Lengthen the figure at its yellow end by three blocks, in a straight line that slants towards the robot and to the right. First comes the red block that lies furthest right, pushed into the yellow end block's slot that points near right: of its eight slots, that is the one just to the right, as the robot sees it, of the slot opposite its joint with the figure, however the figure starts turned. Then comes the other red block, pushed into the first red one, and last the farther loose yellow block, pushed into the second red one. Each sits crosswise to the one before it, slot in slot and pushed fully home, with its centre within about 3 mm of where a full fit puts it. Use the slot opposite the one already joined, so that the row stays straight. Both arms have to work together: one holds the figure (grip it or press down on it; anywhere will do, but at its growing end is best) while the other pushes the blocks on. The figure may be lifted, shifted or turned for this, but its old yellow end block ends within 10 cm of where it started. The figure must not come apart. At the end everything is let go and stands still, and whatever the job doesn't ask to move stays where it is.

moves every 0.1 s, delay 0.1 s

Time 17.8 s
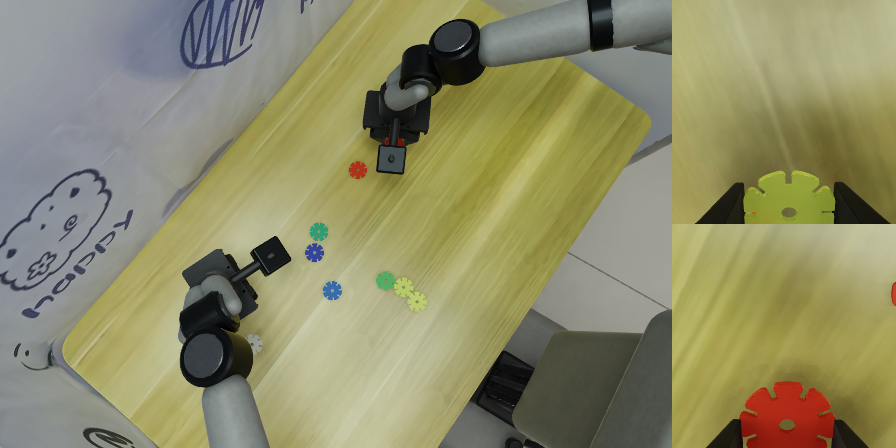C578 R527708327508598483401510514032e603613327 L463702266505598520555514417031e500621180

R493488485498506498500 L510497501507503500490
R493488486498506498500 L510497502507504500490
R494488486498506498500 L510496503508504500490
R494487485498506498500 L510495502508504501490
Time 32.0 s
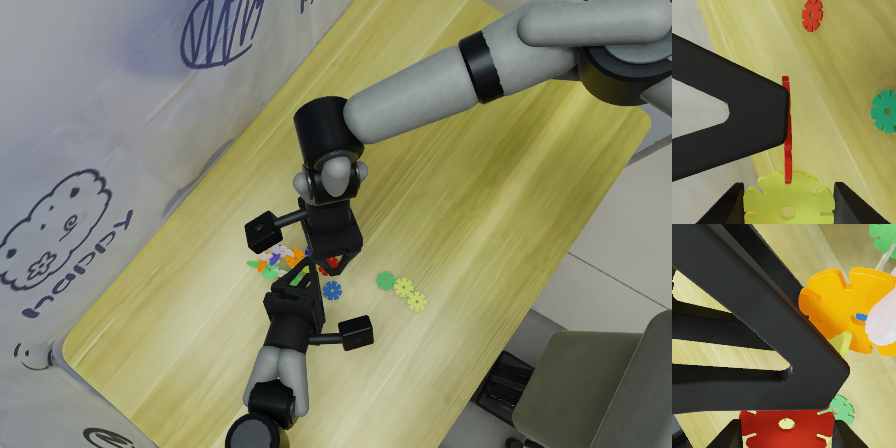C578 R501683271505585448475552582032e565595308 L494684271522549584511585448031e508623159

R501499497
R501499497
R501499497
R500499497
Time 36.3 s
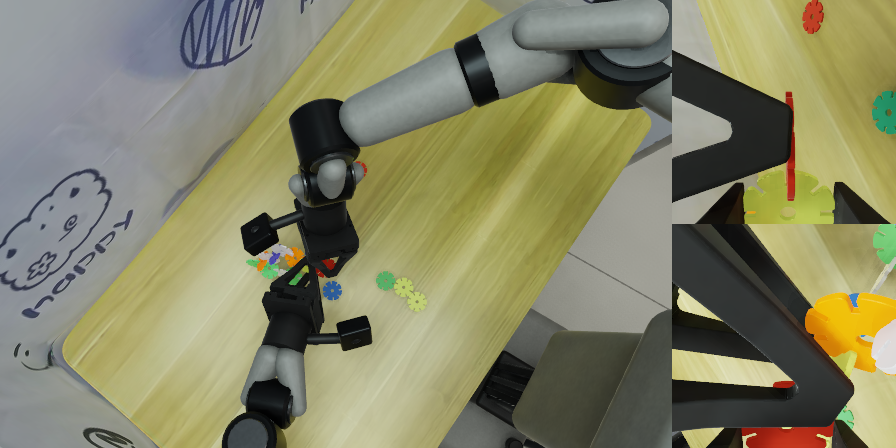C578 R500682270505585447474552581032e564596307 L493684271523548584510585448031e507623159

R501498497 L493501501
R501498497 L492501500
R501498496 L490502500
R501499497 L490502500
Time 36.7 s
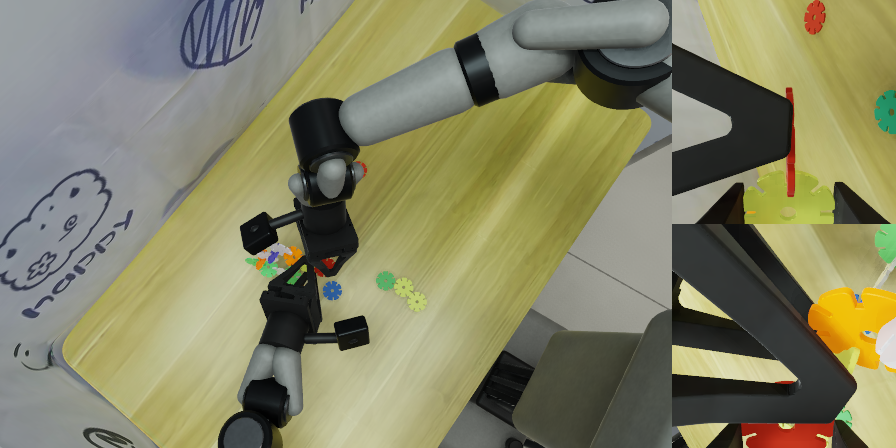C578 R500682270505585447474552582032e564596307 L492684272524548584510585449031e507624160

L492502500
L495503500
L493503500
L493503500
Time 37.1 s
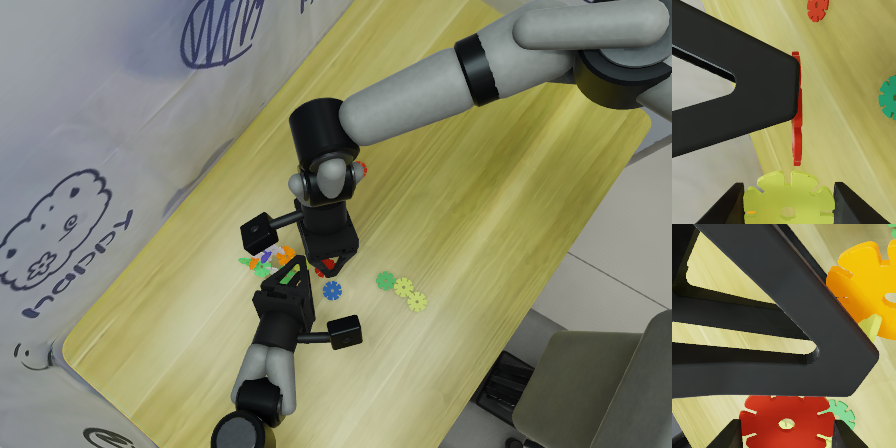C578 R500682270505585447475552581032e564596307 L490684272523548585510585449031e507624160

L495503500
L497503500
L498503499
L497503499
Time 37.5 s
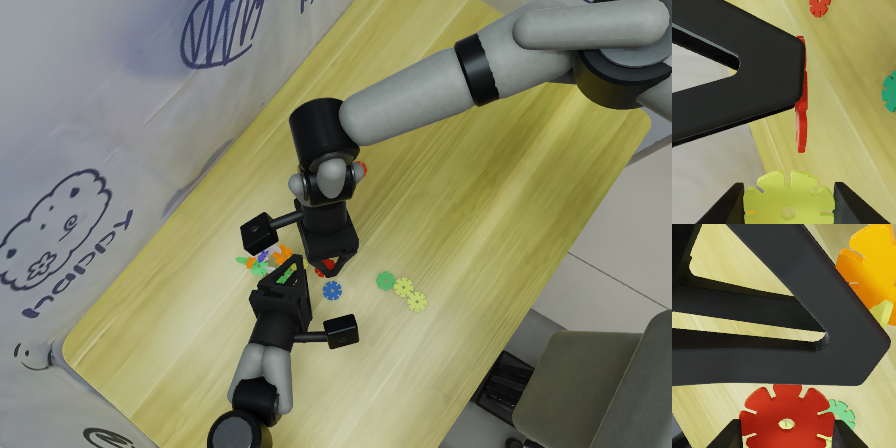C578 R500682270505585447475552581032e564596307 L489684272523547585510586449031e507625161

L498503499
L499502500
hold
hold
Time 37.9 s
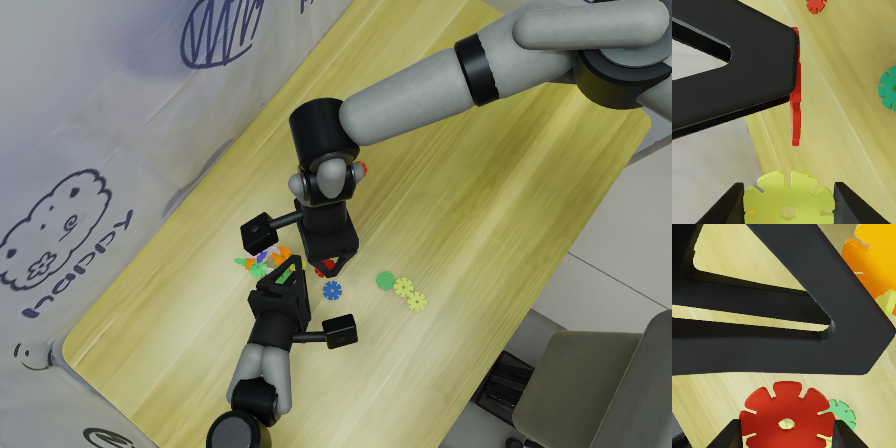C578 R500682270505585447475552581032e564596307 L489684272523548585511585449031e507625161

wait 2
R500500502
R499501503
R499501504
R498501505
R496501504
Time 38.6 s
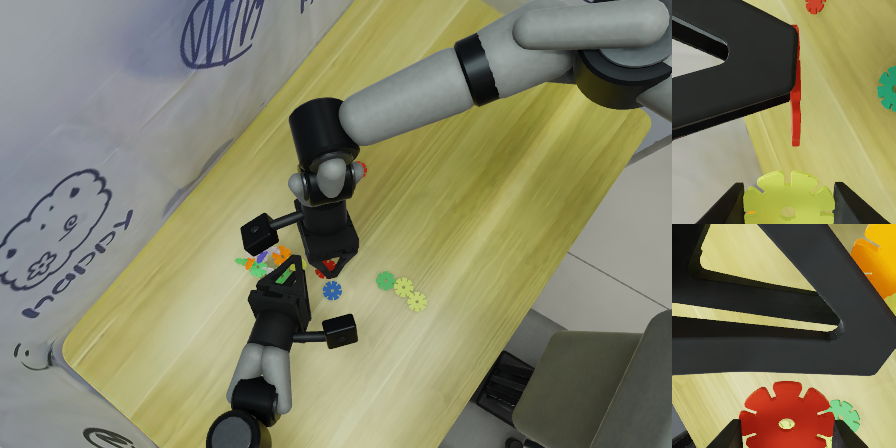C578 R500682270505584446474553581032e564596307 L489685272523548585511585449031e507625161

R496501504
R496501501
R497501501
R497500501
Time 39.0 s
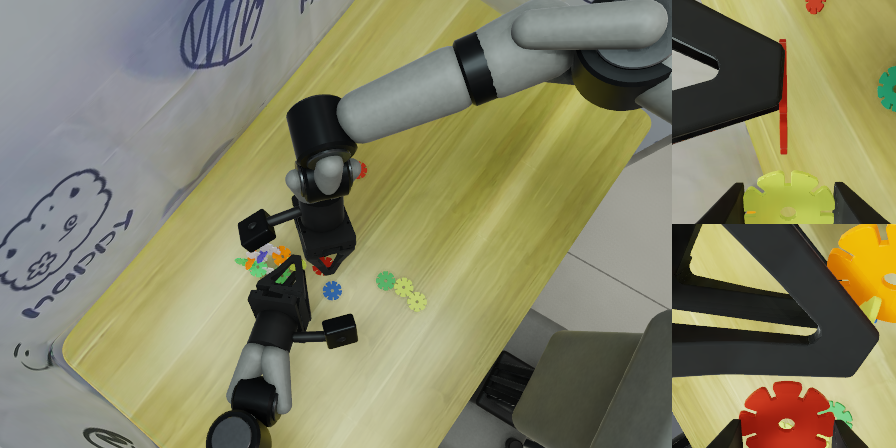C578 R499682271505584447475553581032e563596307 L489685272523548585511585449031e507625161

R498501502
R499501502
R499501501
hold
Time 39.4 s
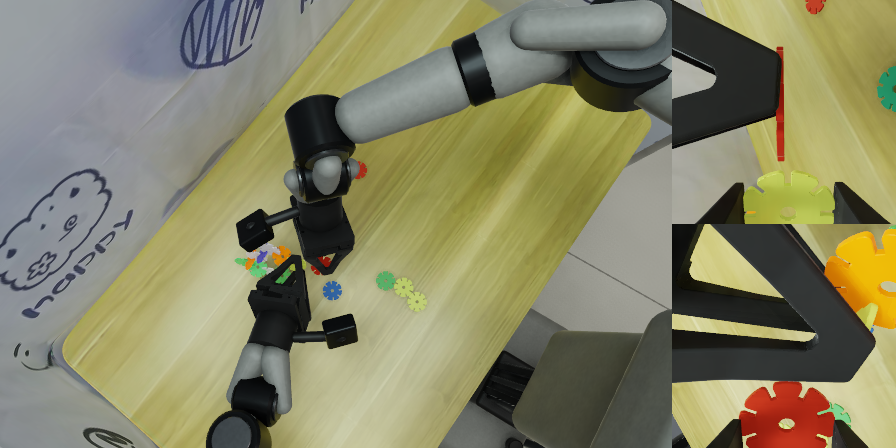C578 R498682271505584447474553581032e563596307 L489685272523548585511585449031e507625161

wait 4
R499500500
R498501501
R498502501
R499502500
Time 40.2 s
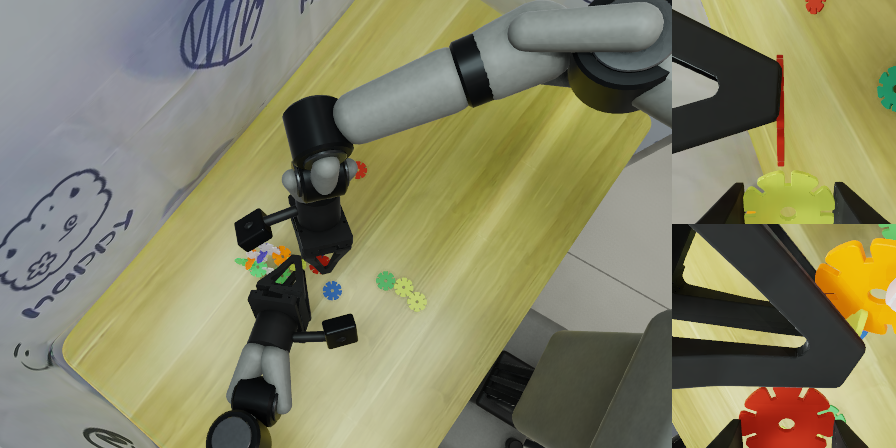C578 R498682271504585448474552582032e562596306 L489685272523548585511585449031e507625161

R499501499
R499501499
R499501500
R499500499
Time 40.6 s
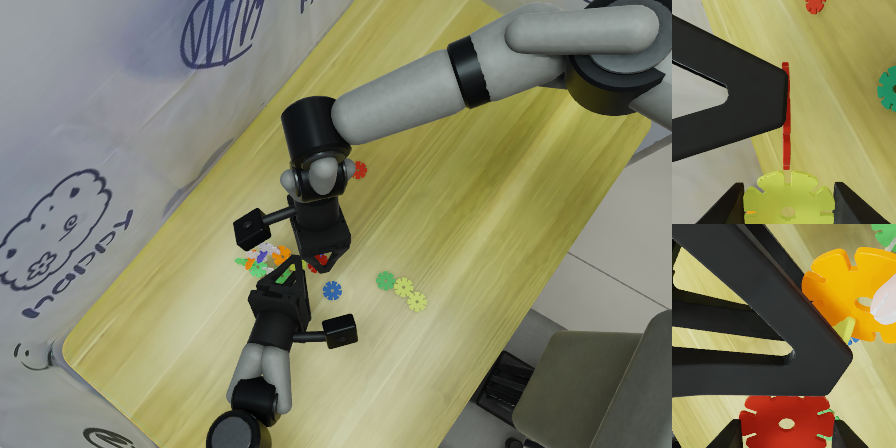C578 R497683272504585448474552582032e562596306 L489685272523548585511585449031e507625161

hold
hold
hold
hold
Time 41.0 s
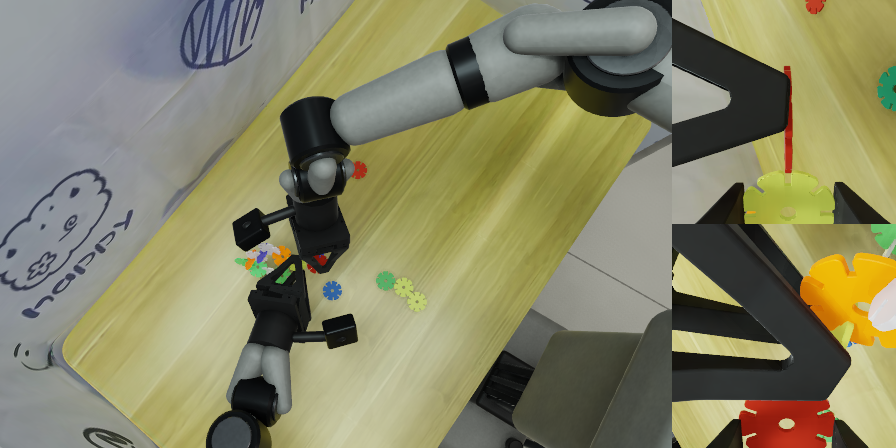C578 R497683272505585447474552582032e562597306 L489685272523548585511585449031e507625161

hold
R499500500
R498500499
R498500500
R498501499
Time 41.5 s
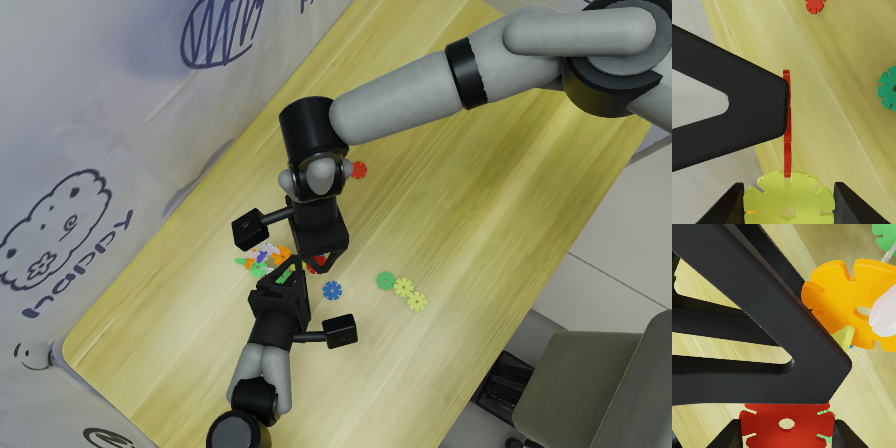C578 R496683271505585447474552581032e561597306 L489685272523548585511585449031e507625161

hold
R499501500
R498500500
R498500500
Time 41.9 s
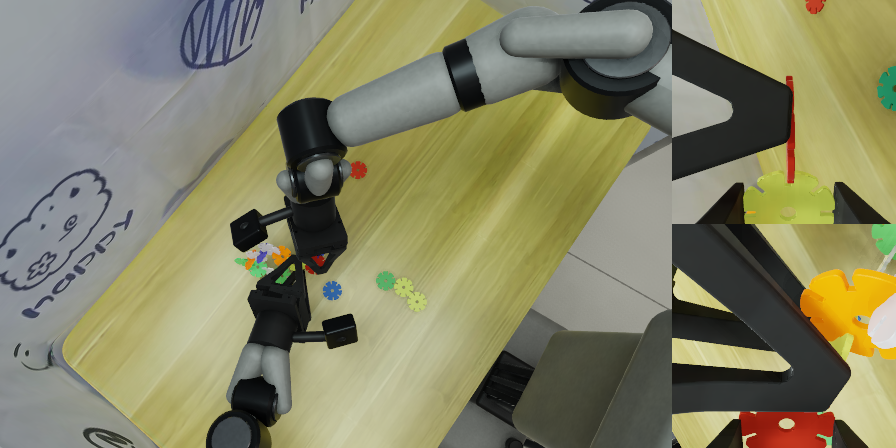C578 R496683271505585447474552581032e561597305 L488685272523548585511585449031e507625161

hold
hold
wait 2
R498500500
R497500500
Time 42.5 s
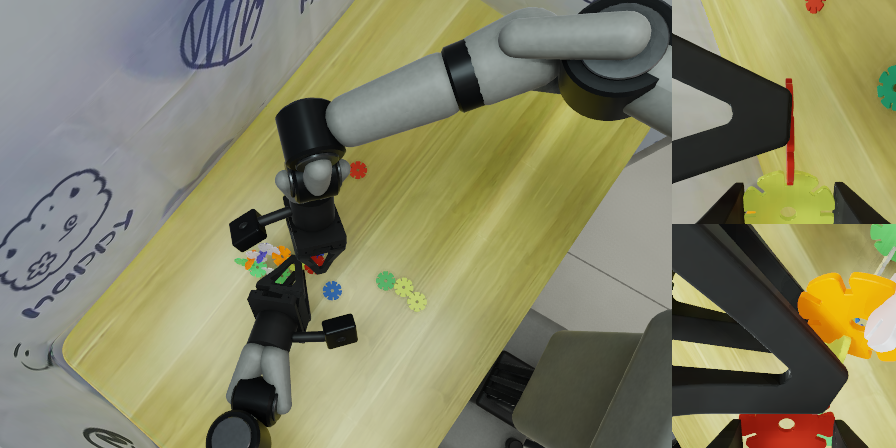C578 R496683271505585447474552581032e561597305 L488685272523548585511585449031e507625161

R497500500
R498500500
R498500500
hold
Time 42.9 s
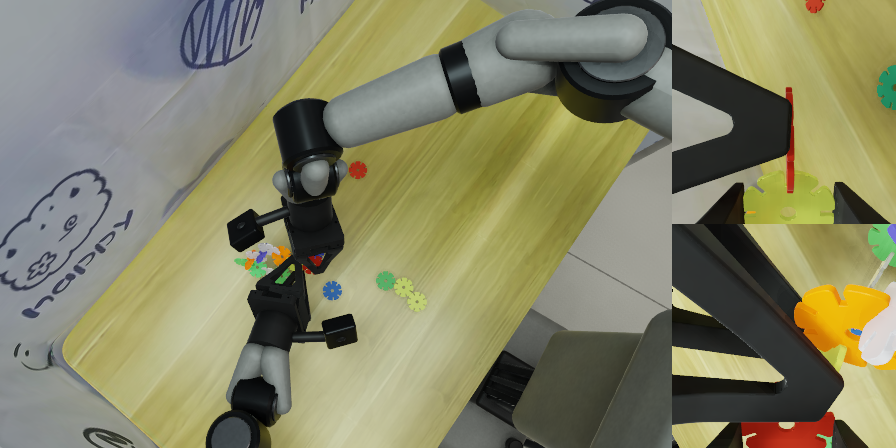C578 R495683271505585447474552581032e560597305 L488685272523548585511585449031e507625161

R498500500
R498500500
R498500501
R498500501
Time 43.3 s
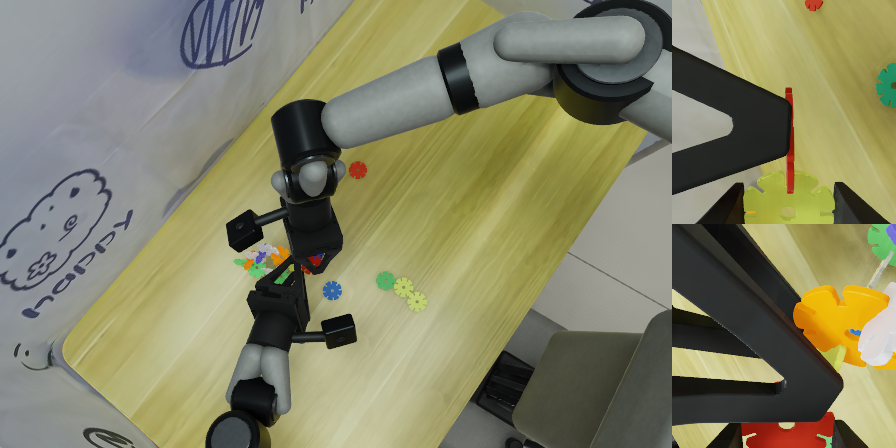C578 R495684271505585447474552581032e560598304 L488685272523548584511585448031e507625161

R498499501
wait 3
R499499500
R499499498
R499499497
R499498496
R499498496
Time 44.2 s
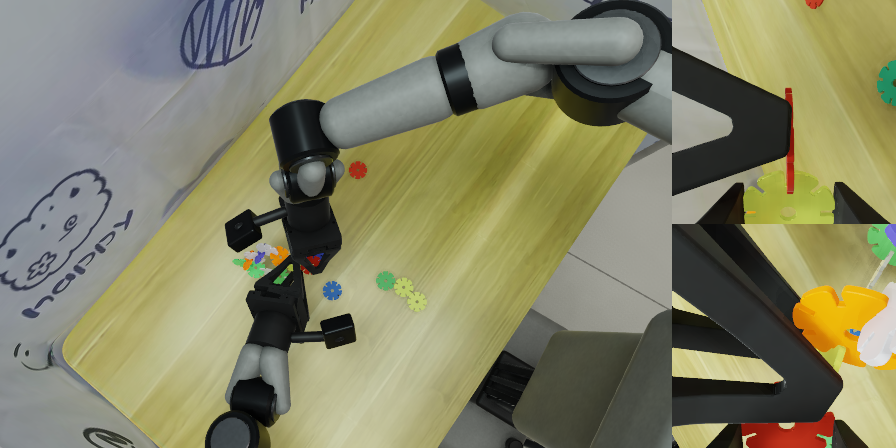C578 R494683271505585447475552581032e560598304 L488685272522548585511585448031e506625161

R499499496
R498499496
R496499496
R496500498
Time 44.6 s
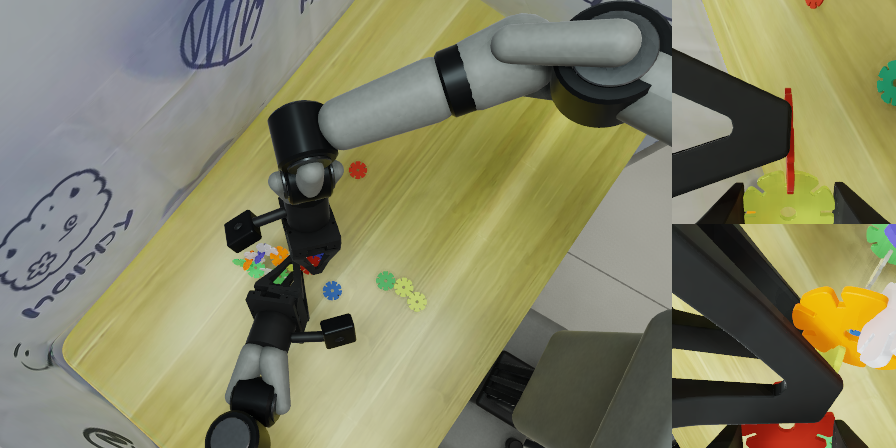C578 R494683271506585448475552582032e559598304 L488685272522548585511585448031e506625161

R496501499
R497501499
R496501499
R495501500 L502499500
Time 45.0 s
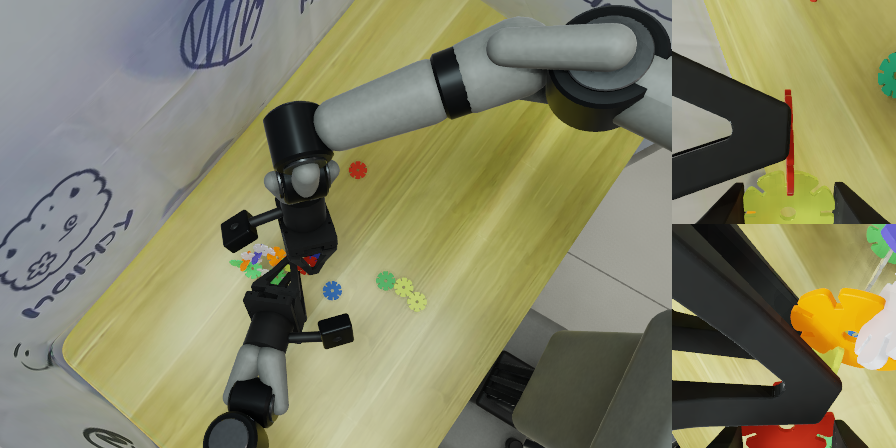C578 R493683271506585447475552581032e558598303 L487685272521549585511585448031e506625161

R494501500 L502499500
R493501500 L503499501
R493501501 L504499502
R492501501 L506499502
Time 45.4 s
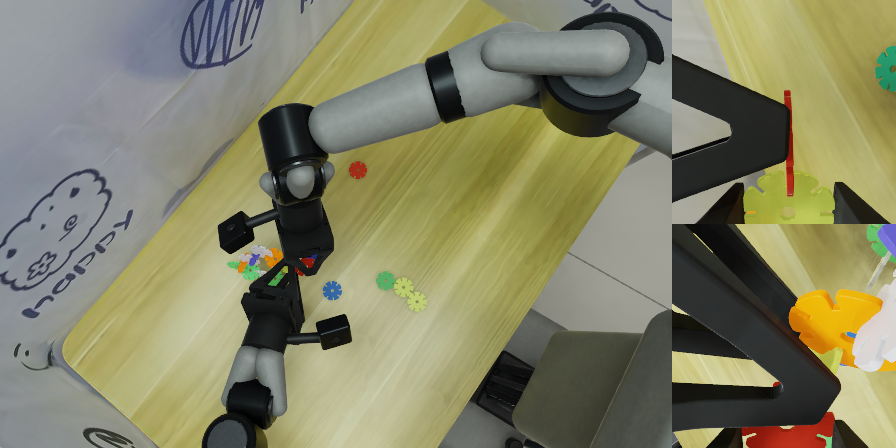C578 R492684271507584447475553581032e557599302 L486685271520549585511585448031e506625161

R494501502 L507498502
R495500502 L508497502
R496500502 L508497503
R496500502 L508497503
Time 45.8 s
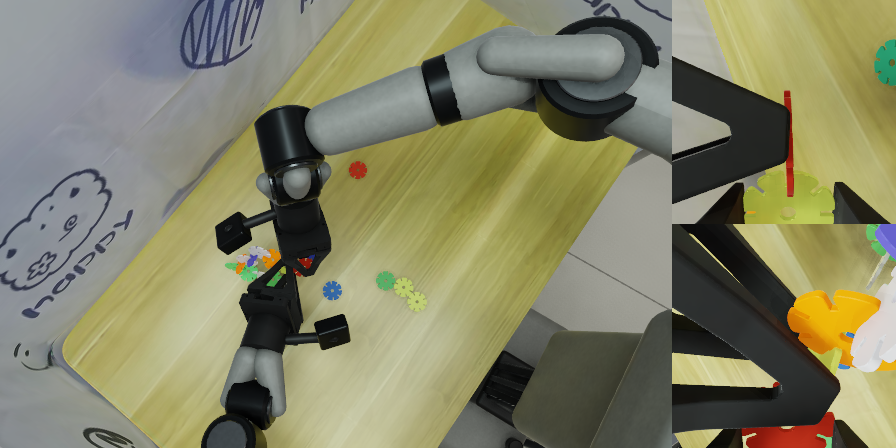C578 R492684271507584447476553581032e556599301 L485685271520550585511585448031e506625161

R495500502 L508497503
R496500502 L508498503
R496500502 L508498503
R496500502 L508497503
R496499502 L507497503
R497499501 L505498503
R497498500 L503498503
R498498499 L502499503
R498498498 L502498502
R498498497 L503498502
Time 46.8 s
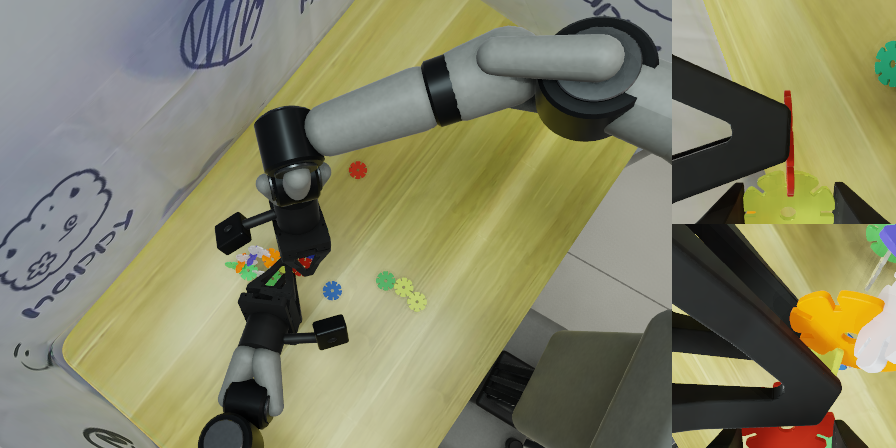C578 R491684271507585448475552582032e556599301 L485685271521549585511585448031e506625162

R497499497 L503498503
R496499497 L503498503
R496499498 L503498502
R495499498 L503499502
R496499498 L504499502
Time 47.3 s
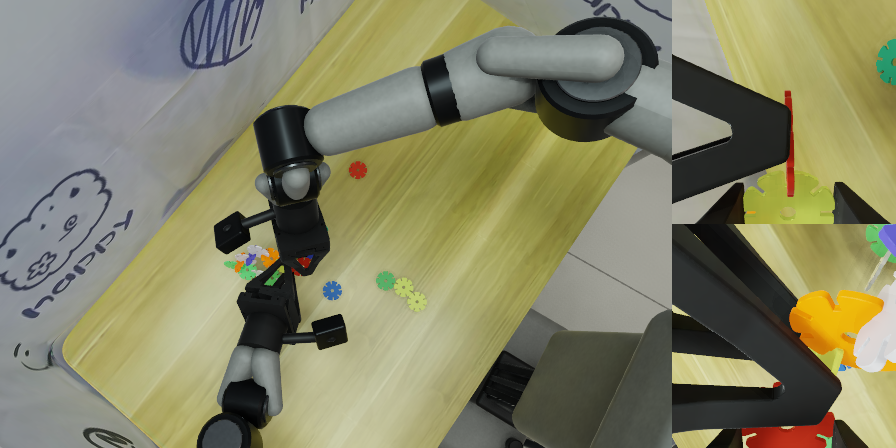C578 R491684271506585447476552582032e556599301 L484685271521549585511585448031e506625162

R496499498 L504499502
R497499498 L505498502
R497499498 L505499502
R497499498 L505499502
R497499498 L505499502
R497499498 L505499502
R497499498 L505499502
R498498497 L505499502
R499497497 L505499502
R499497496 L505498502
R499498496 L505498502
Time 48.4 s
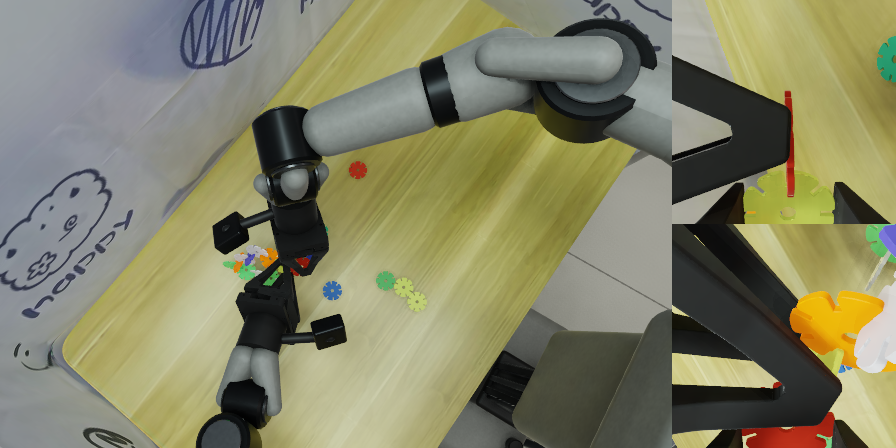C578 R491684271506585448475552582032e556599301 L484685271521549585511585448031e506625162

R499498497 L504499502
R498497496 L504499502
R498498496 L503499501
R497498496 L502499501
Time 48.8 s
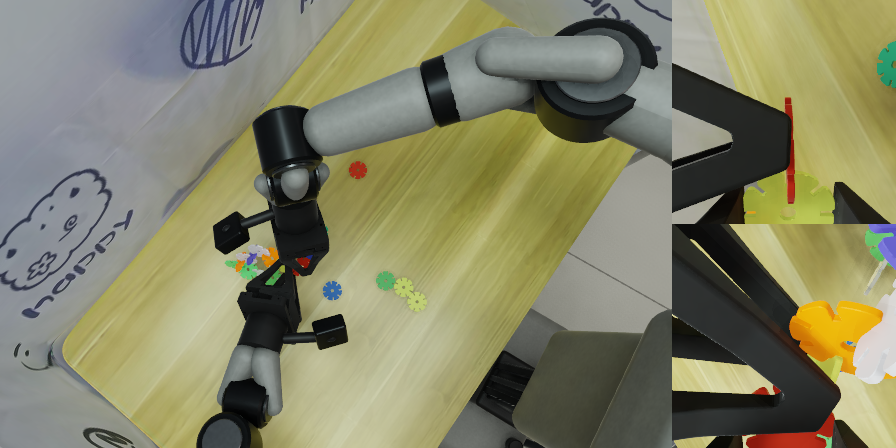C578 R491684271506585448476552582032e556599301 L485685272521549585510585448031e506625162

R497498496
R498498495
R498498495
R498497495
R498498496
R498498496
R498498496
R498498496
R496498497
R495498498
R494498497
R494498497
R494499497
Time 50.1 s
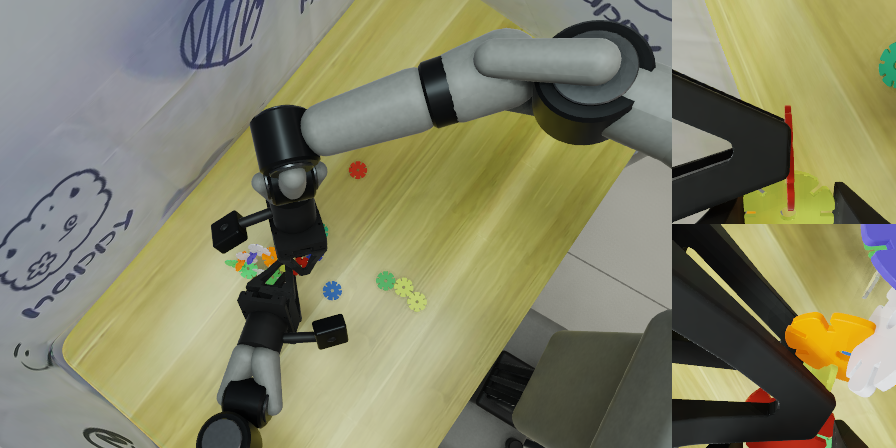C578 R490683271507585448476552582032e555599300 L485685272522549585510585448031e506625162

R493499497
R493498497
R494498497 L503500501
R500500500500500500500 L504500501
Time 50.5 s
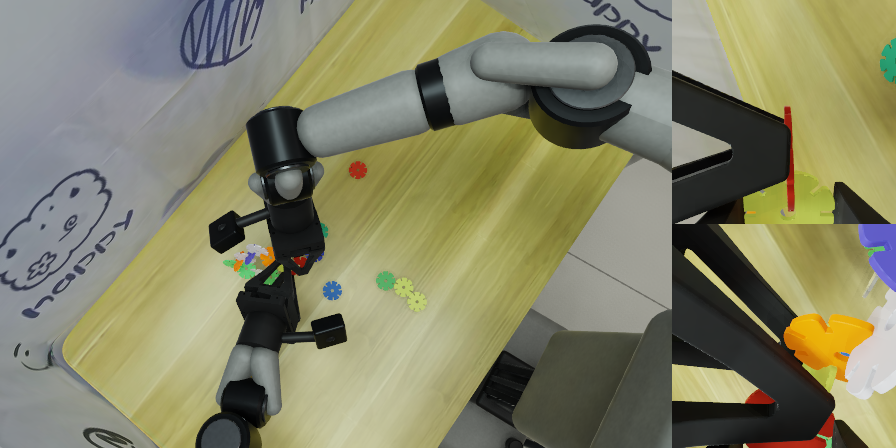C578 R489683271507585448476552582032e555599299 L484685272521549585510585448031e506625162

L504500501
L503500501
L503500500
L503500500
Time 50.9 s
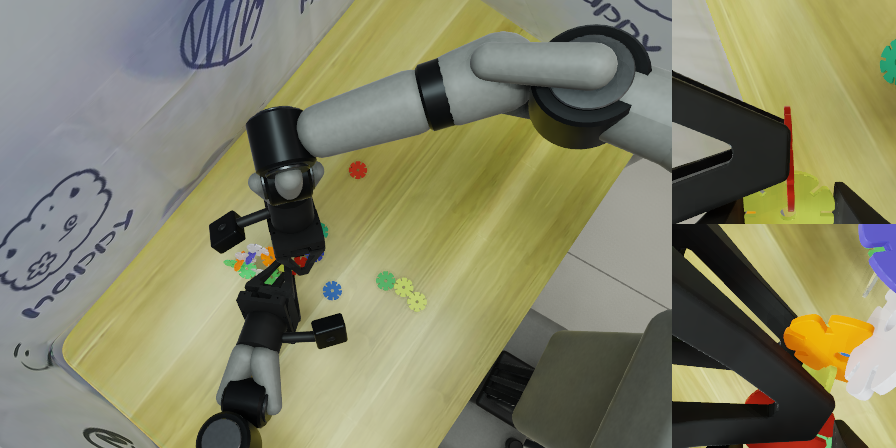C578 R490683271507585448476552582032e555599299 L484685272521549585510585448031e506625162

R500500499 L503500500
R502500499 L503500500
R503500500500500500516 L503500500
R503500500500500500516 L502500500
R503500499499500500511
R504499495 L498501499
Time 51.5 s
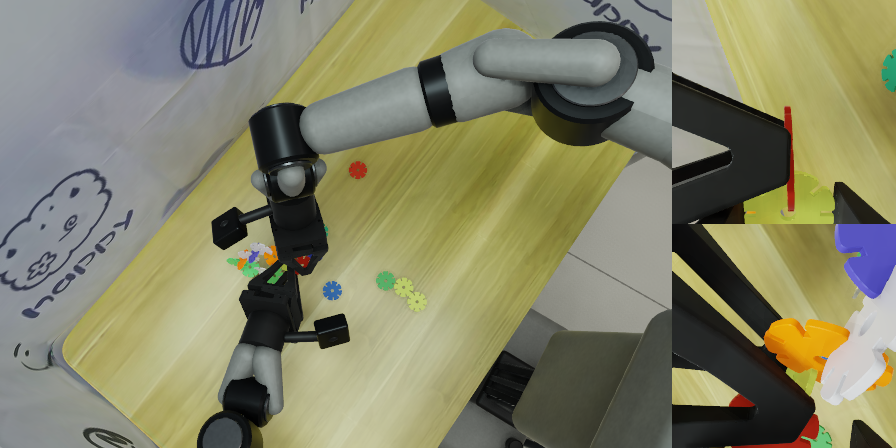C578 R490684272507585448477552582045e555599300 L486684272522548585510585449031e506625162

R506497496 L498501499
R507495499 L497501499
R509496506501499501500 L496502498498499500490
R511498512503498501500 L495503497497500501490
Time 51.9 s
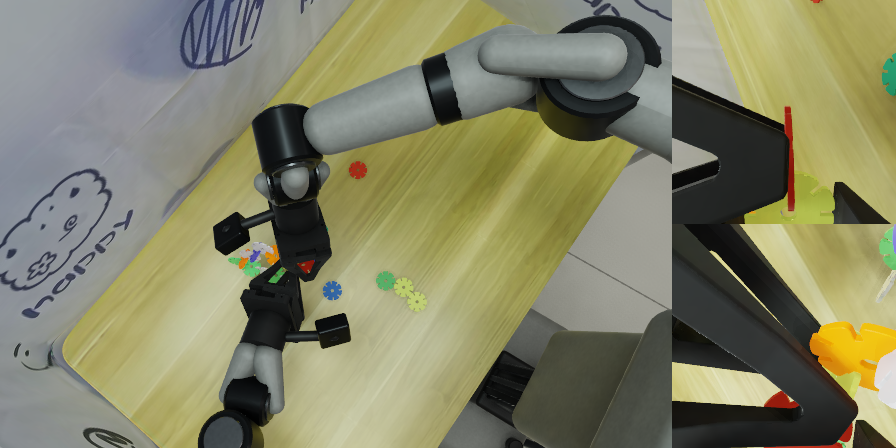C578 R491682270507584447475553581047e557598301 L486684272523548585510585449031e506625162

R512500514503499500500 L495505496496500502490
R510503515504498501500 L494504496495500502490
R511506516504497501500 L492505495493500502490
R511508518505497501500 L490504495493500503490
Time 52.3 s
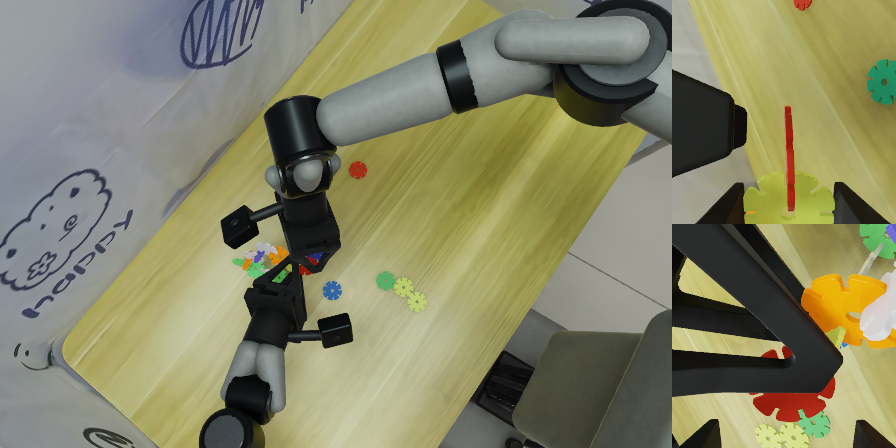C578 R494681274506586450472550582047e560596304 L487686272524552582509583445031e506625162

R511507518504497501500 L491504495494501503490
R511507517504497501500 L492505495494501503490
R509505512503498500500 L493504496496500502490
R508507511503498500500 L493503496496500502490
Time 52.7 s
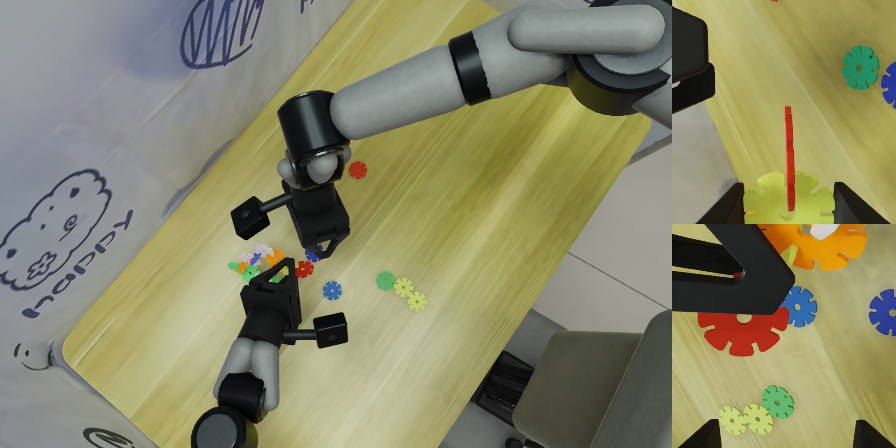C578 R497684279506589454467545583047e562595305 L486687271524558578506579439031e505624163

R508509512504497501500 L492505494494500502490
R510511515504497501500 L491505494493501503490
R510510517504497501500 L491503495494501503490
R510510517504497501500 L491503495494500503490
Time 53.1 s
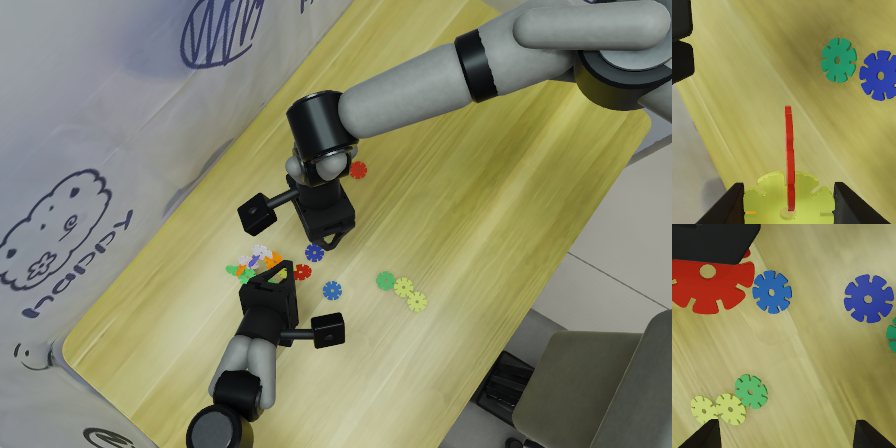C578 R498686283506591459463540584047e564595307 L485689270524564573503575434031e505623164

R510510515504497501500 L492504494493500503490
R509510514504497501500 L492504495493500502490
R509510515505497501500 L491504495494500502490
R510510516505497501500 L490504495494500503490
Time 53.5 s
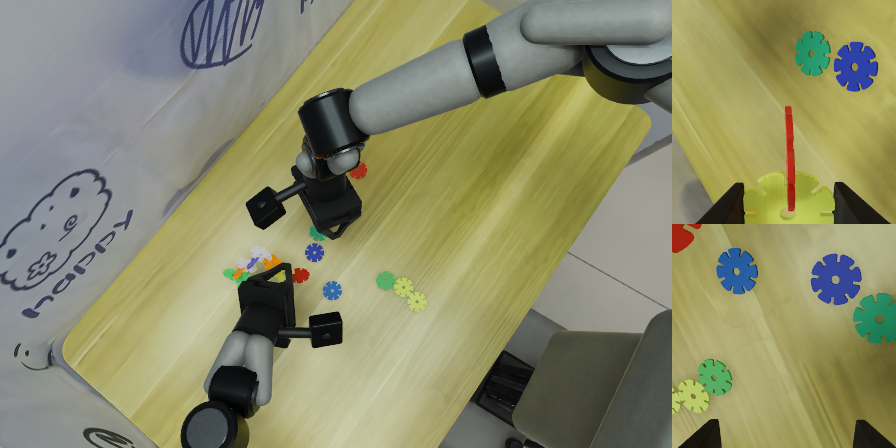C578 R500689287505593463458535583047e565595308 L484690269524570568500570428031e504622165

R510510517505496501500 L491504494494501503490
R509510518505497502500 L492504494494501503490
R509510516505497502500 L491504494493501503490
R509511516505497501500 L491505494493501503490
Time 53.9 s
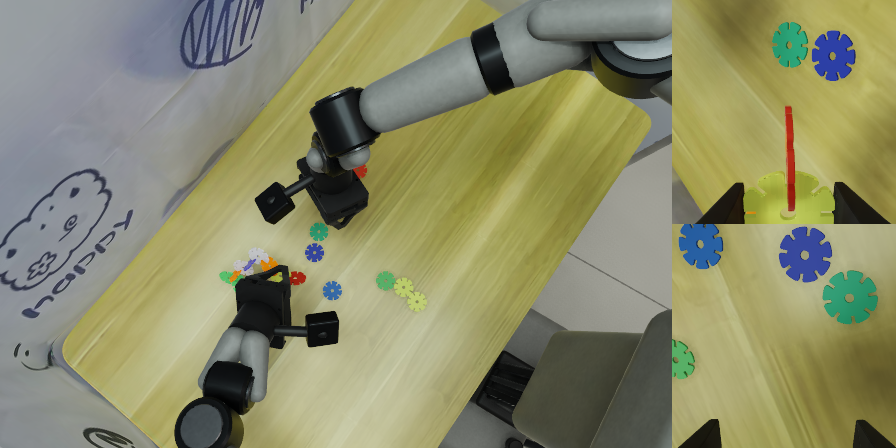C578 R502692292503595468453530583047e567595309 L482692268524575562497564423031e503621167

R510511516505497501500 L491503495494500503490
R510511516504497501500 L492504495494500502490
R510511517505497501500 L492504494494500502490
R510511516505497501500 L491504494494500503490
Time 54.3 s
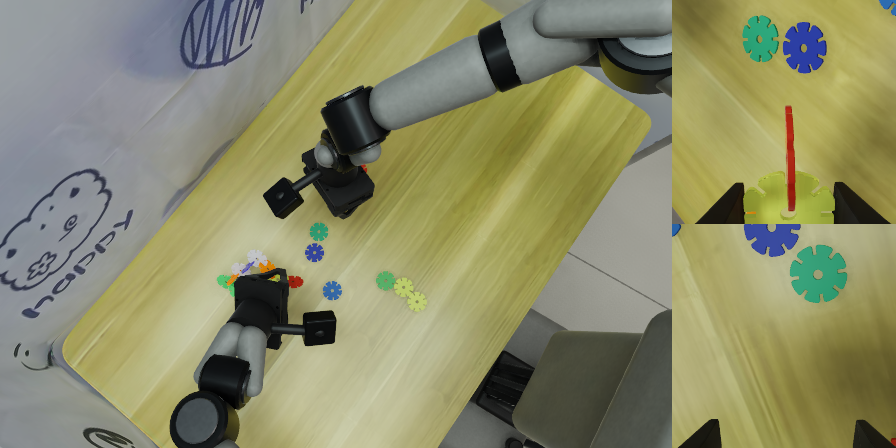C578 R503695297502596474448524582047e569595310 L481694267523580555494558419031e503620168

R510511515505496501500 L492503495493501503490
R510511516504497501500 L491504495493501503490
R510511516504497502500 L491503495494501502490
R510511516505497502500 L492503494494500502490
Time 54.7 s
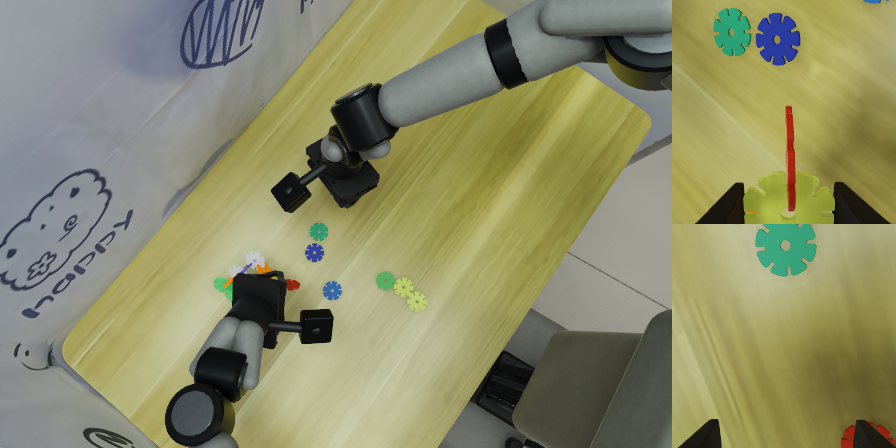C578 R504698302500598479443517580047e570595311 L480695266522585548490551415031e502620170

R512513515505497501500 L492504494494500503490
R511513515504497501500 L491504494494500503490
R511513515504497501500 L490504494493501503490
R511513515504497501500 L490504493492501503490
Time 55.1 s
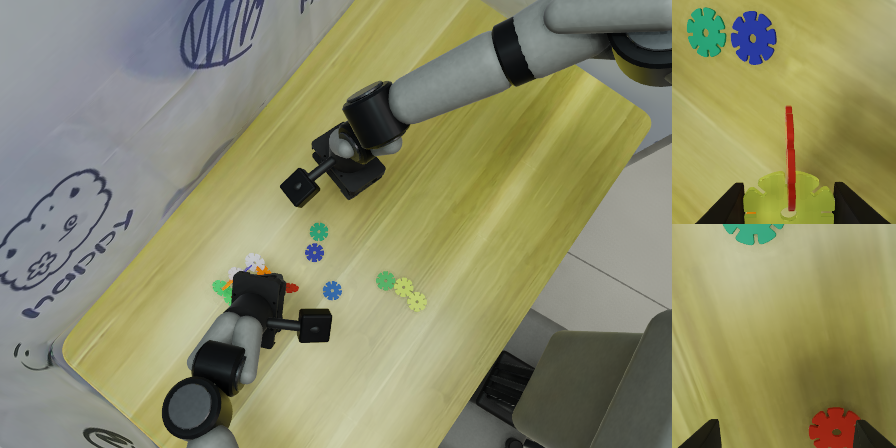C578 R506701307498599484439511578047e572595312 L479697264521588542488545411031e502620172

R511512514504497501500 L491503494493501503490
R511512515504497501500 L491503494493500503490
R510510512504498500500 L492503494495500503490
R509512510503499500500 L491504494494501503490
